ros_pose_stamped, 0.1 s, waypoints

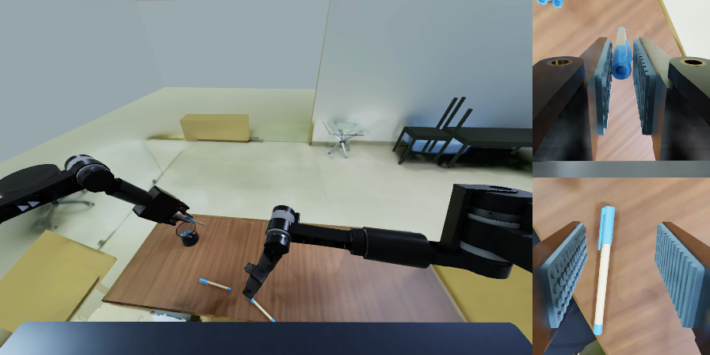R 367 49 107, 11 21 -97, 84 -55 -2, 40. L 562 316 247, 40 -21 -89, 68 -58 44, 12. Base. Camera 106 -1 820, 78 1 -63, 0 -100 -1
right_pose: {position: {x: 0.3669, y: 0.0488, z: 0.1072}, orientation: {x: -0.874, y: -0.471, z: -0.098, w: 0.065}}
right_gripper: {position: 0.0397}
left_pose: {position: {x: 0.5623, y: 0.3160, z: 0.2474}, orientation: {x: 0.879, y: 0.418, z: 0.138, w: 0.184}}
left_gripper: {position: 0.0120}
base: {forward: 0.0000, left: 0.0000, turn_left: 0.000}

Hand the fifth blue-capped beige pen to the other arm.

right_pose: {position: {x: 0.3552, y: 0.0577, z: 0.0945}, orientation: {x: -0.897, y: -0.433, z: -0.079, w: 0.042}}
right_gripper: {position: 0.0421}
left_pose: {position: {x: 0.5840, y: 0.3564, z: 0.2558}, orientation: {x: 0.876, y: 0.421, z: 0.196, w: 0.132}}
left_gripper: {position: 0.0068}
base: {forward: 0.0000, left: 0.0001, turn_left: 0.000}
